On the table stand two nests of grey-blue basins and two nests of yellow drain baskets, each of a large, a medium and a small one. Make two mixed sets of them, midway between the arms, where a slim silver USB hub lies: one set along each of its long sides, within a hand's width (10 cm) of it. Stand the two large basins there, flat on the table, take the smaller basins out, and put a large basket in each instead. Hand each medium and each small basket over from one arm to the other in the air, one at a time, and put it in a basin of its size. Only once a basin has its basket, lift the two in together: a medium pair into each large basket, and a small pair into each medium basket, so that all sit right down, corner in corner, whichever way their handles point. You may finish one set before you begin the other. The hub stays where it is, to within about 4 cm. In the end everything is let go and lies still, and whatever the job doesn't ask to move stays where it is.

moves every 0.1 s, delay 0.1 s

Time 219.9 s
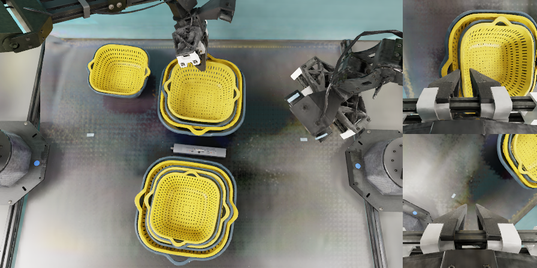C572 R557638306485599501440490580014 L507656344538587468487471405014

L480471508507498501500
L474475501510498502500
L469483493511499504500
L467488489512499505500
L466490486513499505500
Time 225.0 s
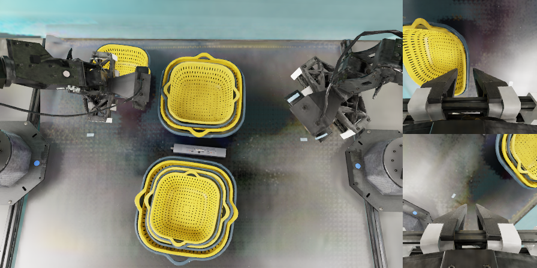C572 R557638306485599501440490580014 L451663327506595530493530405028

L500505502
L499502500
hold
hold
L500500499500500500472
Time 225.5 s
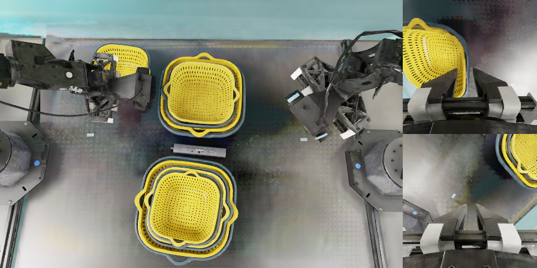C572 R557638306485599501440490580014 L451665327505595530493530405028

L501500499500500500472
L501500499500500500486
L500500498
hold
hold
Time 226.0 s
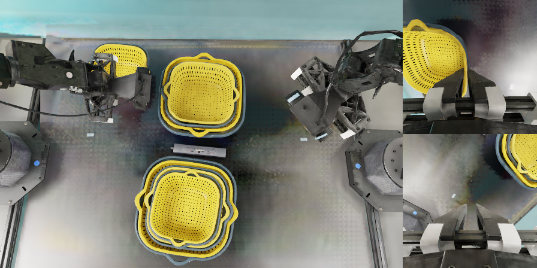C572 R557638306485599501440490580014 L450665327505595530493530405004

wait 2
L501488499
L500477500
L502462501
L506453502
L506466502
L506481503
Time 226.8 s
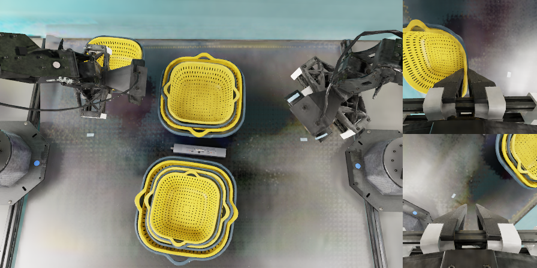C572 R557638306485599501440490580014 L449655327503596529493529405004

L506491503
L506492502
L507492503501501498497
L506493503
L505495502
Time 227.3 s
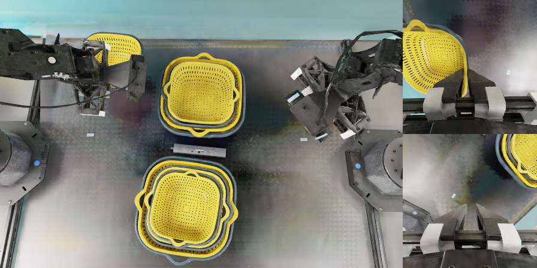C572 R557638306485599501440490580014 L449653327504596529493529405004

L503497501
L502498501
hold
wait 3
L502488499
L505476497
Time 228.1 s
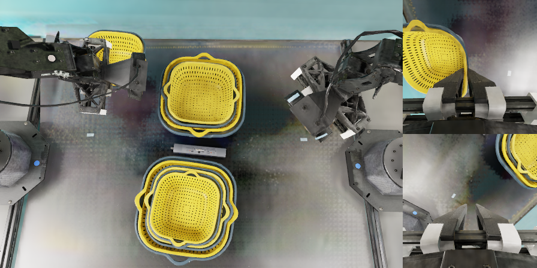C572 R557638306485599501440490580014 L451651327505595530493530405004

L520467492499501499497
L532466488
L539475485
L539486484498501501497
L536492486
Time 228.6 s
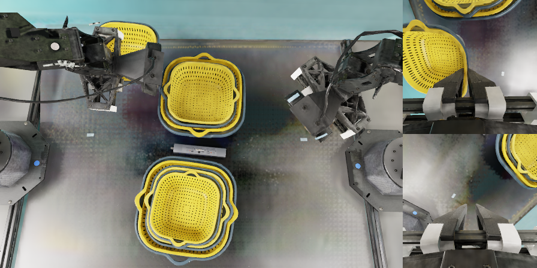C572 R557638306485599501440490580014 L462638323506596529491529405004

L535496487
L537499486
L536500486499500500497
L537501486
L538501487499500500497
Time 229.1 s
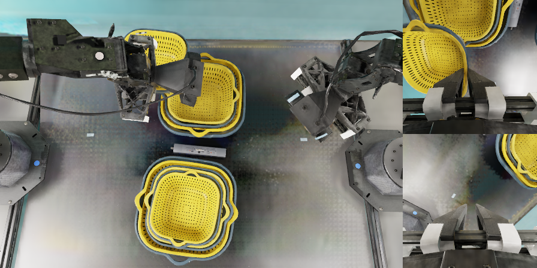C572 R557638306485599501440490580014 L478636317506596527490527404004

L533502488
L532502487499500500497
L530502488
L528501489
L518501493499500500497
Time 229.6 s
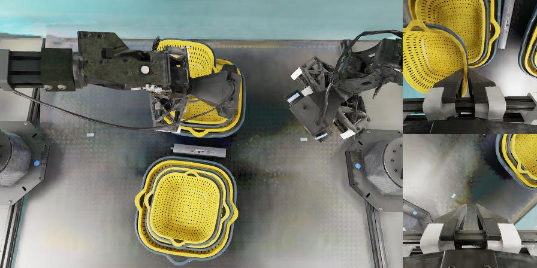C572 R557638306485599501440490580014 L493637312506596526489526404004

L515501495
L514501496
L514502495
L512502495
L510501496
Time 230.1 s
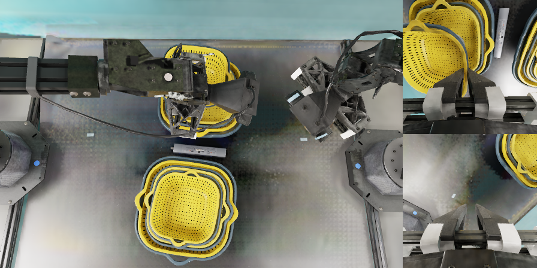C572 R557638306485599501440490580014 L499638309505597525489525404004

L508500497
L508501497
L507503497
L506503498
L504501499
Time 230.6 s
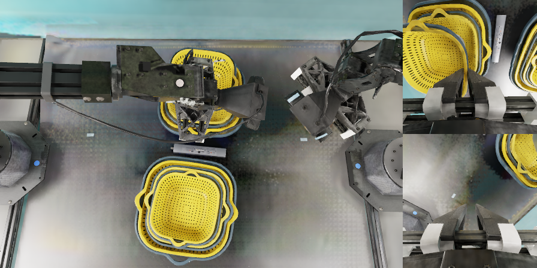C572 R557638306485599501440490580014 L503640308505597525489525404004

L502500500
L502498500
hold
L501498500
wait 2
L501507501499499499497
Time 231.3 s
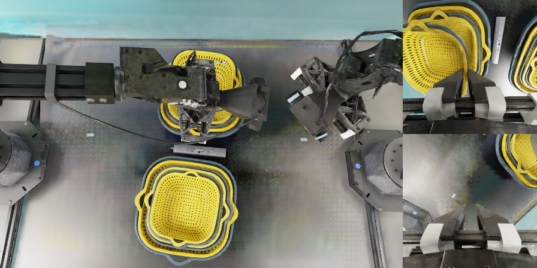C572 R557638306485599501440490580014 L503640308505597525489525404004

L502516502499498499497
L500525503
L497528504500497502497
L496526504500497502497
L496518504
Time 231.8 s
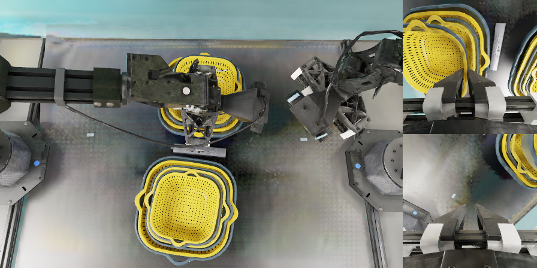C572 R557638306485599501440490580014 L505646308507597524492525403004

L495516503
L494515504
L494516503
L495514503
L495513504
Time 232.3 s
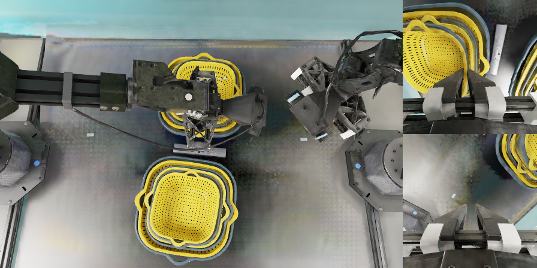C572 R557638306485599501440490580014 L506651308507597524493525403004

L494512503
L494513504
L494512503
L494509504
L494507503
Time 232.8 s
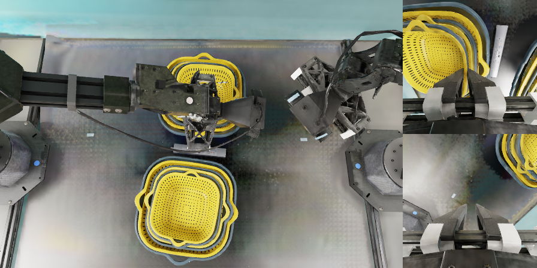C572 R557638306485599501440490580014 L506654308507597524493525403004

L494506503
L494506503
L494505504
L494505504
L496504503
L497503503
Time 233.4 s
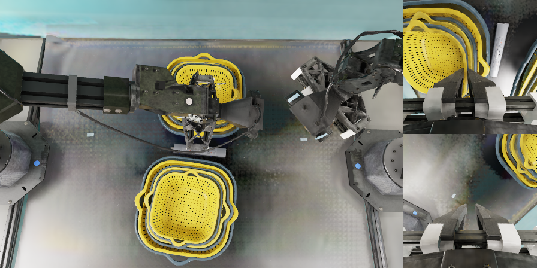C572 R557638306485599501440490580014 L505655308506597524493525403004

L499501502
hold
hold
hold
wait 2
L500500501500500500514
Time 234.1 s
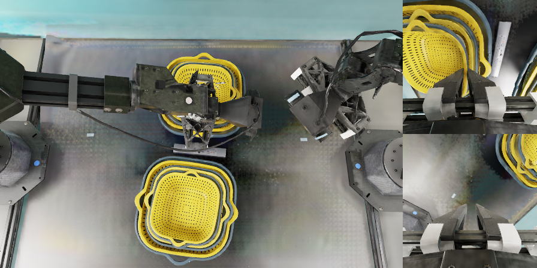C572 R557638306485599501440490580014 L504655308505597524493525403004

L500500502500500500511
L500500503500500500507
hold
L500493499
L500486498
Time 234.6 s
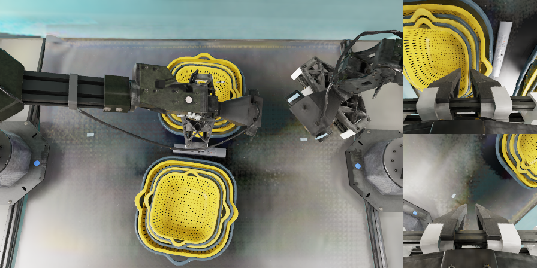C572 R557638306485599501440490580014 L504655309505597525493525403014

L499477496
L499469493
L488467494500501497500
L476470495500501497500
L477479495
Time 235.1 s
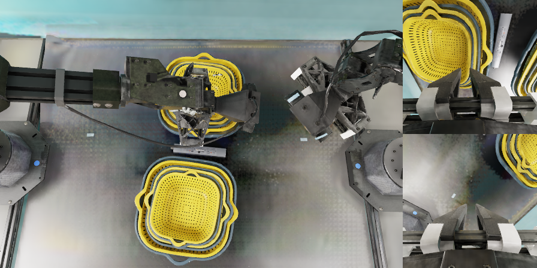C572 R557638306485599501440490580014 L500648309503597525494525403014

L473484496
L467486498
L471487499
L469488500
L464488501
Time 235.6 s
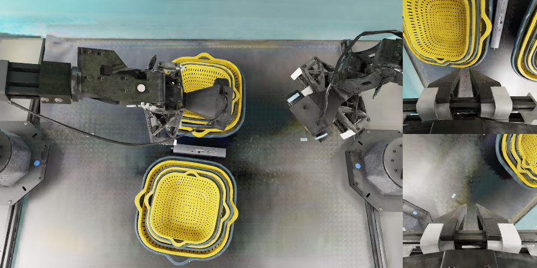C572 R557638306485599501440490580014 L487642308504597525494525403014

L466489501
L465490501
L462492501
L464492501
L465494501
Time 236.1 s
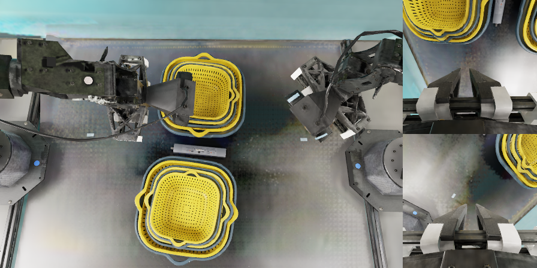C572 R557638306485599501440490580014 L471638308505597525494525403014

L466495501
L469496500
L478498500
L482500500
L484501500
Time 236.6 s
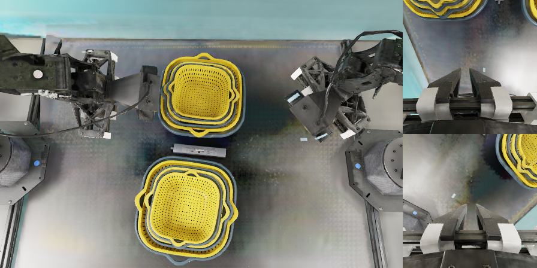C572 R557638306485599501440490580014 L459635309506597525494526404014

L485501499
L488502499
L490502499
L491503500
L491504500
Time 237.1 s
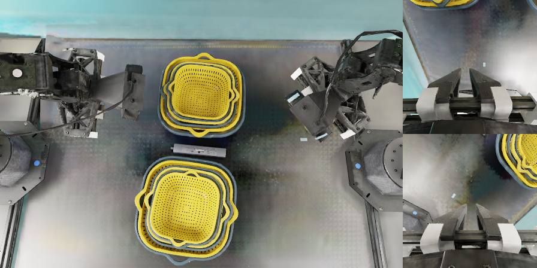C572 R557638306485599501440490580014 L453635309506597525494526404014

L492506499
L494506499
L497505499
L499503500
L500503500
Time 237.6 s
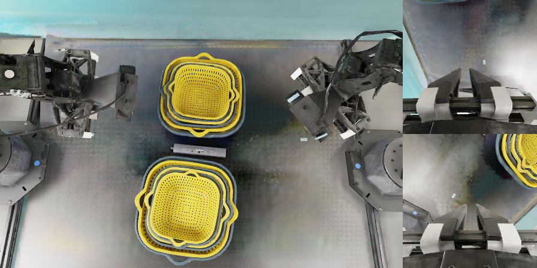C572 R557638306485599501440490580014 L451635309506597525494526404014

L500503499
L500503499
L500503499
L500502499
hold
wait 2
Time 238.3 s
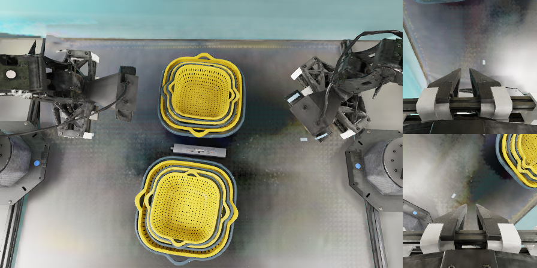C572 R557638306485599501440490580014 L450636309505597525494525403014

hold
hold
hold
hold
hold
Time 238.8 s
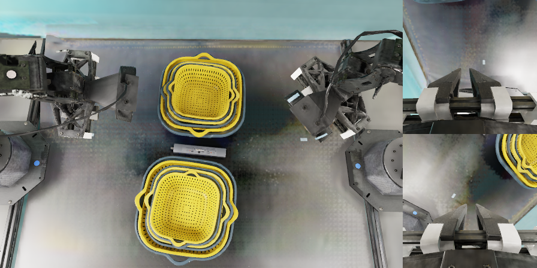C572 R557638306485599501440490580014 L450636309505597525494525403014

hold
hold
hold
hold
hold
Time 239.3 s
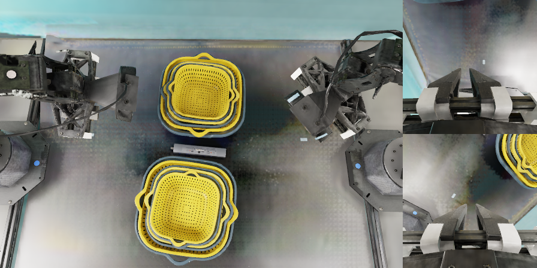C572 R557638306485599501440490580014 L450636309505597525494525403014

done
